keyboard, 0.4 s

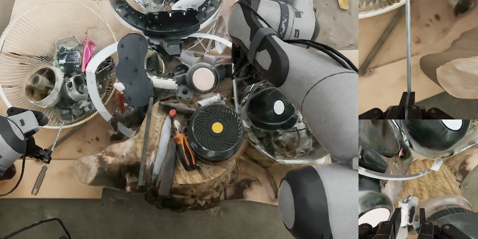R 165 1001 399, -23 93 -30, 47 -17 -87, 28. L -408 1177 207, 25 96 -15, 93 -28 -24, 5. Camera 1104, 0 96 27, 100 0 0

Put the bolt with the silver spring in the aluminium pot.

R> a20 f4 w8 k1 e3 L> a1 f27 x5
